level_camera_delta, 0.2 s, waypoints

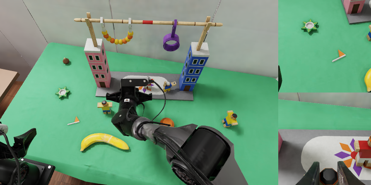R -35 612 382, 2 52 85, 100 -1 -2, 17. L -340 483 165, 18 60 78, 98 -4 -19, 100. Camera 724, 0 86 51, 100 0 0

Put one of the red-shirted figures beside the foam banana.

R499501460501497501483 L500500500
